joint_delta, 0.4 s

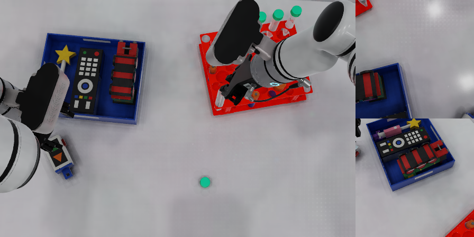R joints 112 88 -57 60 44 42 -80, 446 -61 173, 17 30 -94, 87 -49 0, 16. L joints -94 -96 102 -56 98 74 -25, 379 247 117, -1 -27 -96, -95 31 -7, 56. Camera 172 31 932, 27 0 -96, 0 -100 0

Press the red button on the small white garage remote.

L471403526457519377823501
